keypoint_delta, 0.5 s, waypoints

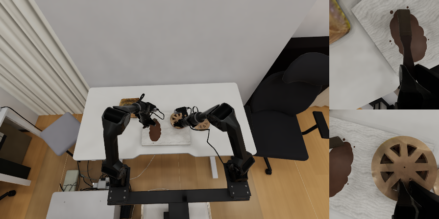R 85 1078 526, -21 91 36, 95 10 31, 14. L -143 1033 497, -1 100 -2, 85 -1 -53, 19. Camera 1166, -2 86 51, 100 3 0

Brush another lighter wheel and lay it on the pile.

R495515506529502515502496507 L498506503482501512515501491
